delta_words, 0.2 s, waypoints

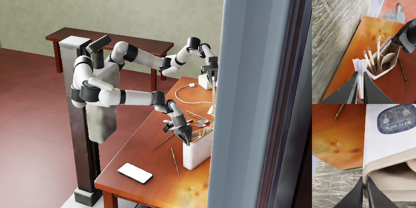R 144 987 1421, 38 85 -37, 70 0 72, 6. L 264 791 1595, 2 62 -78, -99 9 4, 7. Base. Camera 1133, 0 49 87, 100 0 0

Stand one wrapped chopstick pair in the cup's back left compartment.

R cw 1 close 6 L left 20 down 10 near 70 tipnear 4 ccw 5 tipleft 5 close 5 B500500500
